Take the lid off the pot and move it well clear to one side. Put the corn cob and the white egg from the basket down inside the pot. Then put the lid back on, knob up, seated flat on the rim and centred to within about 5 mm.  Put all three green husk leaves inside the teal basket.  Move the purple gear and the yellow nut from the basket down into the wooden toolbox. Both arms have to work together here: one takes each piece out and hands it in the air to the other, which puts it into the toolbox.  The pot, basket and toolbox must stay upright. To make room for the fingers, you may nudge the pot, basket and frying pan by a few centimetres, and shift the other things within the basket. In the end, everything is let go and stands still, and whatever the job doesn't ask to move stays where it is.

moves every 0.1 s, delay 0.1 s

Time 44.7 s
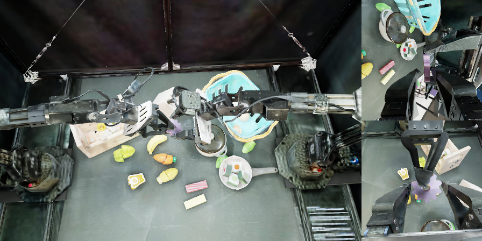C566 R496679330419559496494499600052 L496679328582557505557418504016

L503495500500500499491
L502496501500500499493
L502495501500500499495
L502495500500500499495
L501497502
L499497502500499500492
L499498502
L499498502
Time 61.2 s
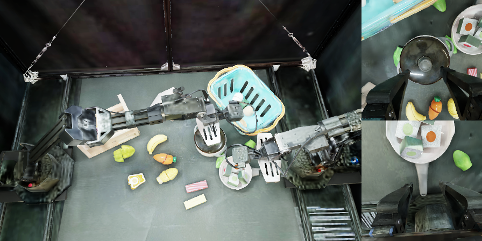C566 R569723313500600500497500600044 L527717340526596505520499402049

R503504498 L504481499501500495500
R503503499 L504481499501501495500
R502502500 L504481498500501496500
R502502500 L503480498500500496500
R502502500 L503480498501501496500
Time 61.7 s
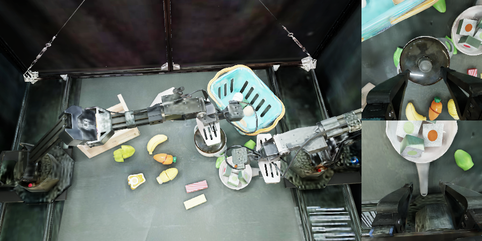C566 R570724313502600500496500600044 L527718340527596505520499402049

R502502500 L504480499501501496500
R502502500 L504481498500500496500
R502502500 L505480498500501495500
R502502500 L505480498500501495500
R502502500 L505480499501501495500
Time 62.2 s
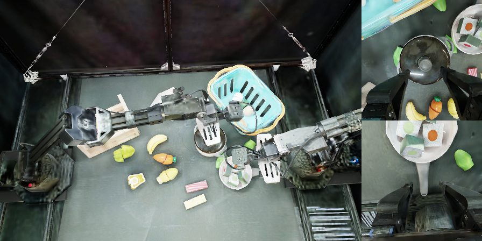C566 R570724313502600500496500600044 L527718340526596505520499402049

L505480499501500495500
R502502500 L504480499501501495500
L504480498500501495500
R502502500 L504481498500500496500
R502502500 L503480498500500496500
L504480498501501496500
L504481499501501496500
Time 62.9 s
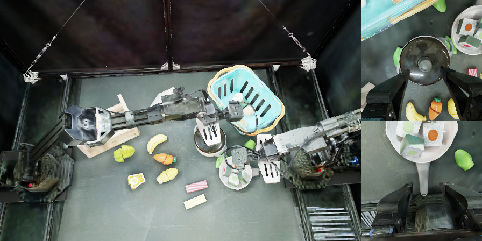C566 R570724313502600500496500600044 L527718340526596505520499402049

L504481499501501496500
L504480499501500495500
L505480498500500495500
L504481499500500495500
L504480498500501496500
L504481498501501496500
R502501500 L502489497501500496500
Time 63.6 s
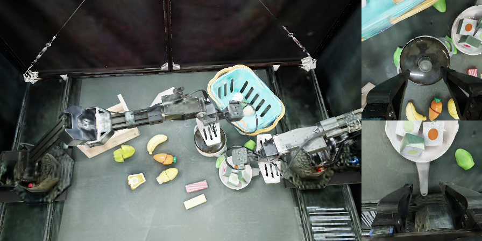C566 R570724313502600500496500600044 L527718340526596505520499402049

R503503500500500499500 L502498496500500497500
R504511500 L502503494
R505518500500501499500 L503504495
R505523499 L503504494500501497500
R504524499 L504503494
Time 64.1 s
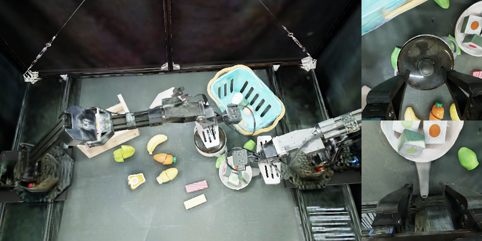C566 R572729313504600500496500600044 L527724340526596505521499402049

R502521498 L504497494501501497500
R500517499 L505492494501501497500
R499515499 L505487495500501497500
R499514500 L506482495500501496500
R499509500 L506483495500501496500
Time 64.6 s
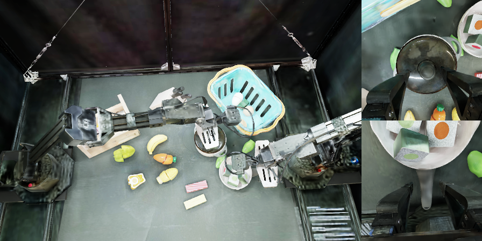C566 R572737312504600500496500600044 L527726340527596505521500402049

R499503500 L506482495500501496500
R497499500500500501500 L507483495500501496500
R495497500500500502500 L506482496500501496500
R496497500 L506483495500501496500
R496497499 L507483495500501495500
R496497499 L506483496501501496500
R496497500 L506484495500501496500
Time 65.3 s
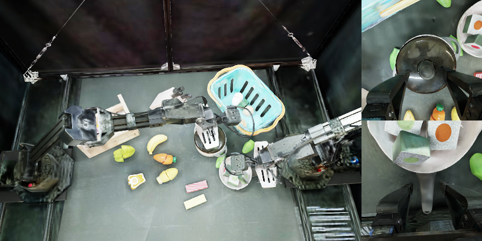C566 R572738312504600500496500600044 L527726340527596505521499402049

R496497500 L506483496500501496500
R496497500 L506483495501501496500
R497497500 L505484496500501496500
R496497500 L506483495500501496500
R496497500 L506483496500501496500
R497498500 L506483495501501496500
R497498500 L505484496500501496500
R496497500 L506482495500501496500
R496497500 L506483496500501496500
R496497500 L505484495500501496500
R496497500 L506484496501501496500
R496497500 L505483497501501496500
R497498500 L505484495500501497500
R496497500 L505484496500501497500
R497497500 L505483496500501496500
R496497500 L507483496501501496500
R497498500 L507484496501501496500
R497498500 L506485495500501496500
R497497500 L506485496500501496500
R496497500 L506485495500501496500
R497498500 L505485496500501496500
R497498500500501501495 L506485496500501496495
R497498500500501501495 L505485495500501496495
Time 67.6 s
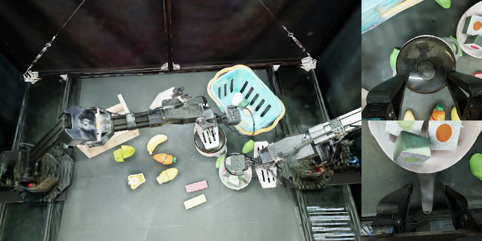C566 R572738312504600500495500600043 L527725340527596505521499402049

R496497500500501501490 L505484496501501496490
R496497500500500501490 L504485495501501497490
R496497500500501502490 L504485496500501497490
R496498500500501501490 L504485495500501497490
R496497500500501502490 L505485495500501496490
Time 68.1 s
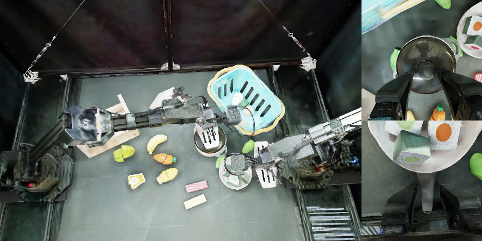C566 R572738312504600500496500600027 L528725340527596505521499402033

R496497499500500502490 L505485495500501497490
R497498500500500501490 L505484495500501497490
R496498500500500501495 L504484496500501497495
R496497499500500502495 L506485495501501496495
R494497494500501502495 L508470496500501495495
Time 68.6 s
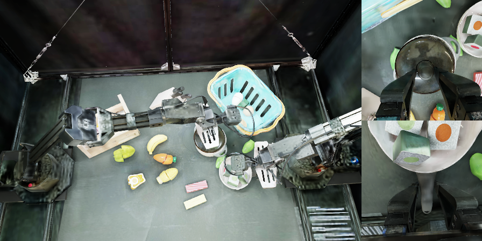C566 R572738312504600500496500600024 L527725340527596505521499402026

R493496488500500502505 L509457496501501494505
R494496484 L509448495500501494500
R495495483 L506445495500501496500
R495496483 L497430493500501495500
R494496484 L488419493500501495500
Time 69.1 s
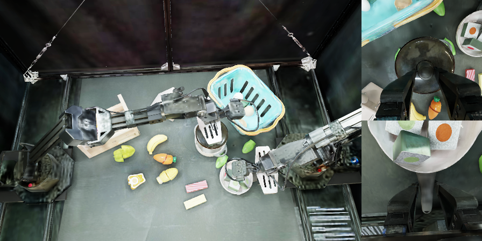C566 R572738307503600501496499600025 L528713340527596505521499402026

R494496489 L467435488500502496500
R493496494 L471451490501501495500
R493496498 L458472486501502497500
R494496498499501502519 L445484483
R494496499499501502519 L435484481500502496500
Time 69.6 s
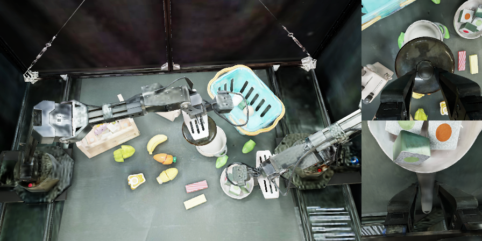C566 R573738304504600501495499600028 L514700337526596505521499402026

R494496499499501502511 L433483481500502495500
R493496499 L432487482500502496500
R494497499 L432489483501502497500
R493496499 L432492483
R492483498 L433493482
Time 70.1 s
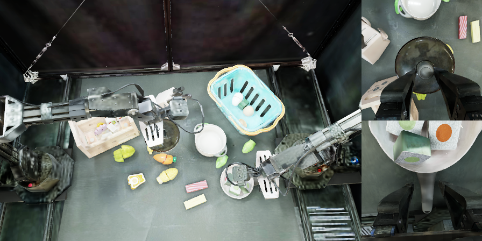C566 R573738304503600501495499600042 L483697331527596505520499402026

R491470498499501504500 L434495483
R491450499499505504500 L433496483
R492437500499508503500 L432498484500501499500
R477442510500512501500 L436500484
R461452518500514501500 L439501486
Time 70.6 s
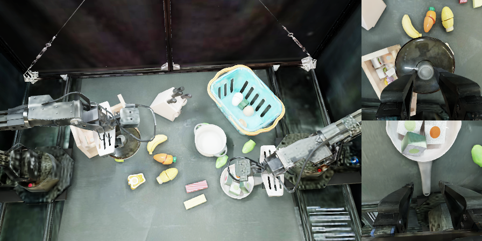C566 R571722304502600500500500600042 L453695325529595505520500402026

R444470527499515501495 L453501489
R436484531499514502495 L465502490
R432491533500513502492 L483501494
R432492533500513503495 L495499495
R433493534500513502500 L502499497500501500500
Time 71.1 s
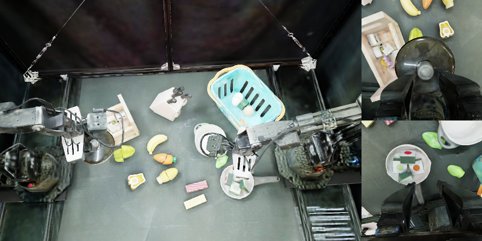C566 R548714315503600500520500598035 L436695322530595506520500402026

R434493535500513502500 L505498498
R442500530500511503500 L505498498
R450508525500510503500 L505498498
R473518516500506502500 L505497498
R493525510500503500500 L505497497
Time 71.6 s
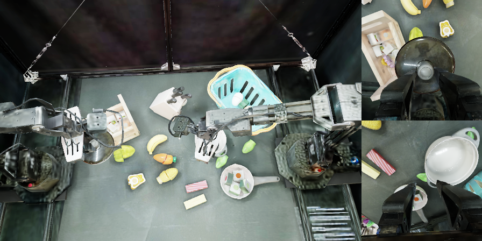C566 R525718326504600499535500594034 L436695322530595506520500402026

R498514506 L505498498
R499504504 L505497498
R497495505 L505497498
R496491504501501503500 L505498498
R495490504501501503500 L505498498
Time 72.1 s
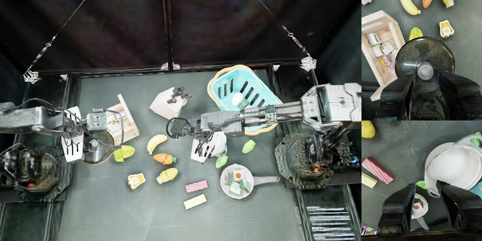C566 R524724327505600499536499593034 L436695322530595506520500402026

R495491504500501503500 L505497498
R495491504500501503500 L505497498
R495491505500501503500 L505498498
R495491504500501503500 L505498498
R495490504501501503500 L505497498
R495490504501501504500 L505498498
R495491504500501503500 L505498498
R495491504500501503500 L505497498
R495490504501501503500 L505497498
R496491504501501503500 L505497498
R495491504500501503500 L505497498
R496491504500501503500 L505497498
R495490504500501503500 L505497498
R495491504501501503500 L505497498
R495490505501501503500 L505497498
R495491504500501503500 L505498498
R495491504500501503500 L504498497
R495491504500501503500 L504497498
R495491504500501503500 L504497498
R495491504501501503500 L504497499
R495490505501501504500 L504497499
R496491505500501503500 L504497499
R496491505500501503500 L504497499
R496491504500501503500 L504497499
R499499505501501502500 L504497499
R502508505501501501500 L504497499
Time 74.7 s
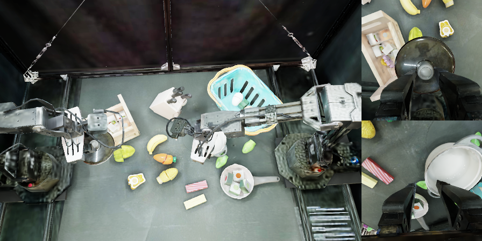C566 R524724327505600499536500593034 L436695321529595506520500402026

R503514506 L504497498
R503516506 L504497499
R501513506 L504497499
R500511506 L504497499
R499505506 L504497499
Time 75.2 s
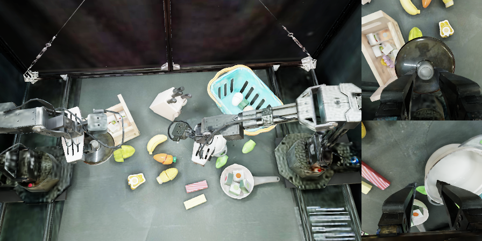C566 R525731327505600499536499593034 L436695321529595506520500402026

R498499505 L504497499
R498496505500501502494 L504497499
R498495505500501502494 L504497499
R498495505500501502487 L504497499
R499495505500501502487 L504497499
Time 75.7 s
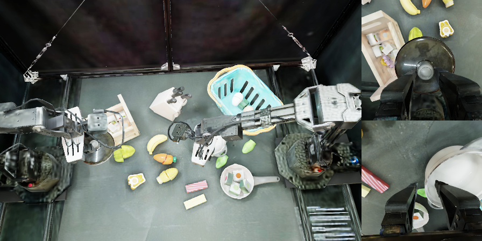C566 R525733328505600499536499593026 L436695321529595506520500402026

R499495506500501502487 L504497499
R499495505500501501490 L504497499
R499494505501501501492 L504497498
R499494505501501502494 L504497499
R498495504500500502495 L504497499
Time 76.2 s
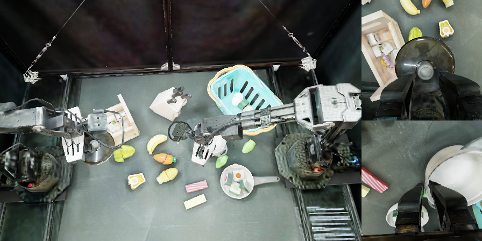C566 R525733328505600499536500593006 L436695321529595506520500402026

R498495504 L504497499
R498494504 L504497498
R488491506501506503504 L504497499
R478487508501511504500 L504497499
R474487508501513504500 L504497499
R474489508500513504500 L504497499
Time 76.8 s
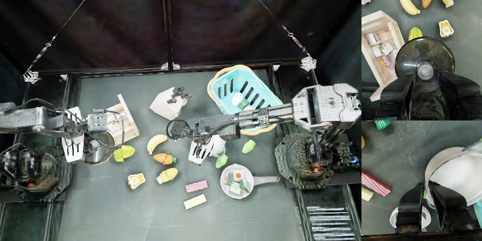C566 R522732328504600499542499591005 L436695321529595506520500402026

R477491508500514503500 L504497499
R477491509500514503500 L504497499
R477491510500514503500 L504497499
R476490509501514503500 L504497499
R477490509501513503500 L504497499
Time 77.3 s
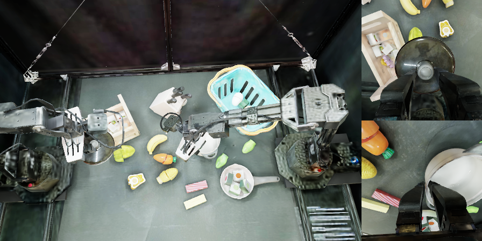C566 R515732330504600499559499581005 L436695321529595506520500402026

R478490509500513504500 L504496499
R486492508500509503500 L504497499
R492492507500505502500 L504497499
R494492505501502502522 L504497499
R494492505501502503522 L504497499
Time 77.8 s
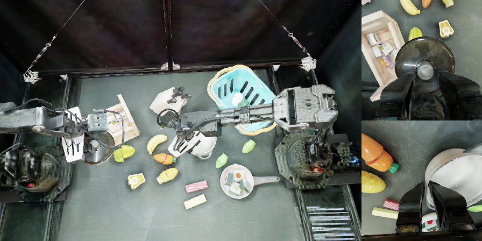C566 R511733331505600499568498573008 L436695321529595506520500402026

R494490506501502503514 L504497499
R494490505501501503500 L504497499
R494489505501501503500 L504497499
R494489505501501504500 L503497499
R494489506500502504500 L502499499
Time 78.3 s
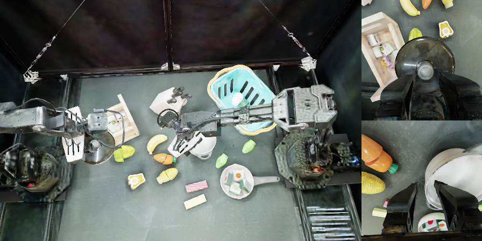C566 R511733331505600499569498573026 L436694321530595506519500402026

R493477505500501504500
R492464505501501505500
R491452506500495506500
R491444506500487507500
R504456505498473505500
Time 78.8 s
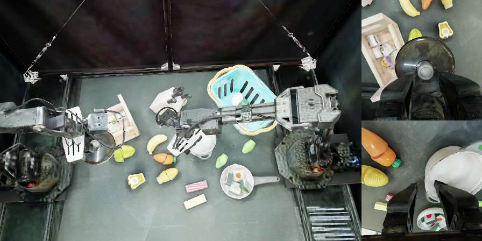C566 R510726331505600498565499576026 L437694321530595506519500402026

R517469504496463504500
R528480503496457506505
R536487503496456507505
R538490503497456509506
R538492503497456510500
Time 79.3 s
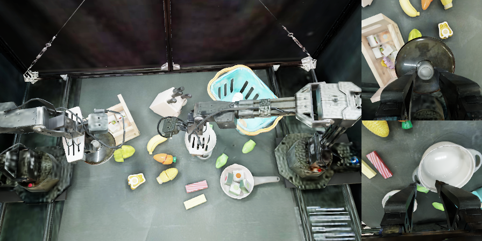C566 R520720330503600493505507600031 L437694321530595506519500402026

R539494503497455510509
R539495502498456510507
R538496502498457510500
R536497501499458511500
R529500502499467509500
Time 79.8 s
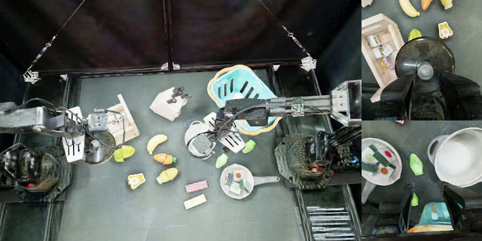C566 R538720330498599487434508574039 L437694321530595506519500402026

R521504501499475508500
R513511501499487505500
R509517502499496502500
R502510502
R499503503
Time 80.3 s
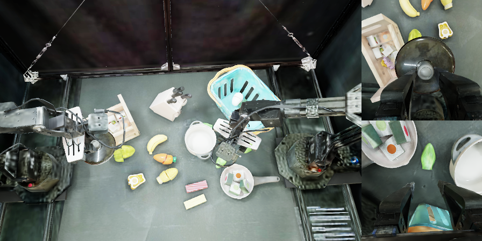C566 R545725330495599485414504551039 L437694321530595506519500402026

R497496503500501502500
R496494503
R496494503
R496494503
R496494503
R496494503
R496494503
R496494503
R496494503
R496494503
R497495502
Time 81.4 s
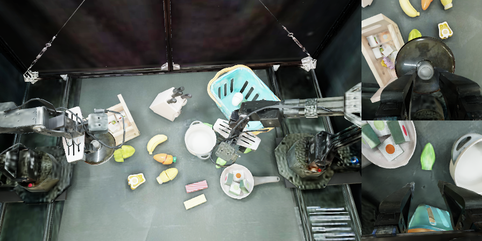C566 R545725330495599485414504551039 L437694321530595506519500402026

R497496502
R497496502
R497496502
R497496501
R497496501
R497497501
R498497501
R498497501
R498497501
R499498501
R499498501
R499498501
R499498501
R499498501
R499498501
R498498500
R501510498500501500500
R504521496500502499500
R506531494499502497500
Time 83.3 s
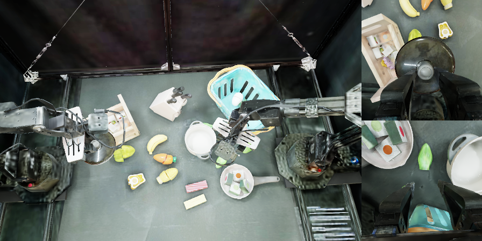C566 R544726330493599485415502552039 L437694321530595506519500402026

R506533493499502497500
R505533492499502498500
R505532493
R504527494
R504522494
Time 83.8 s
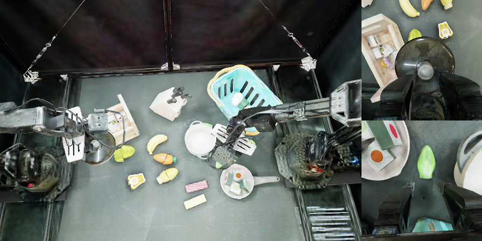C566 R544738330492599485417502556039 L437694321530595506519500402026

R505519494
R505518493
R505514494
R506509495
R505506496501499498500
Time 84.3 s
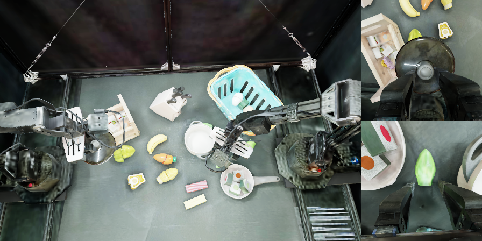C566 R543742329491598485417501556039 L437694321530595506519500402026

R503504497
R504505498
R504505497
R504505497
R503505497
R505505497
R505505497
R505505497
R504505497
R504505497500500499478
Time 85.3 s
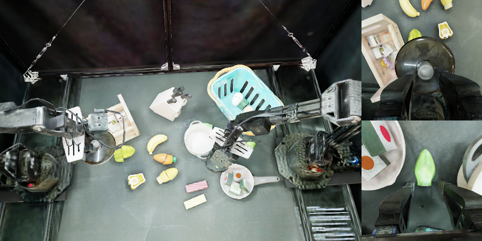C566 R542742329491599486417501556039 L437694321530595506519500402026

R504505498500500499478
R505505497500500498488
R505505497500499498491
R505505497500499498490
R505505497500499498490
R505505497
R505505497
R505505497
R505505497
R505505497
R505505497
R505505497
R505505497
R505505497
R505505497
R503492500500500499490
R501480503500500500490
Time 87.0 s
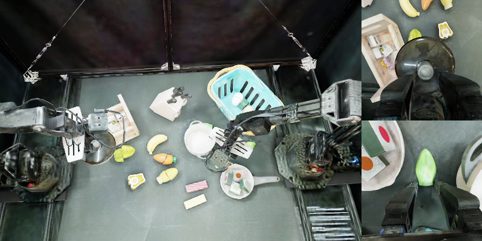C566 R542742329491599486417500556028 L437694321530595506519500402026

R501467504
R500458507
R500453507
R501451506
R500443504501505502490
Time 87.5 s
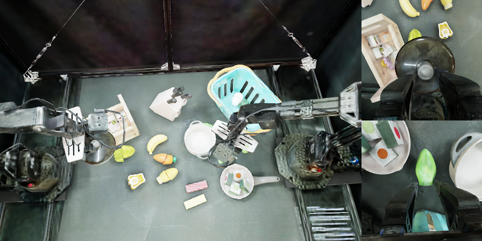C566 R544728330492599485416501555028 L437694321530595506519500402026

R500435503500509502490
R504430513499515503490
R509428523498519503490
R520450546498520503490
R527472562498519503490
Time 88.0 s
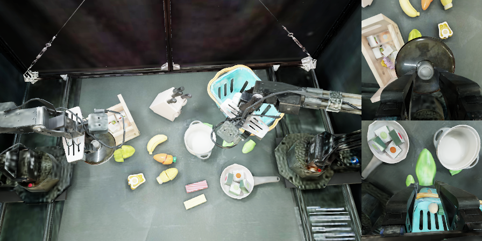C566 R546701336487598486427500569028 L437694321530595506519500402026

R530490574499519502490
R530497577498518502490
R529522565497519501490
R529544554496522500490
R518560529496520500490
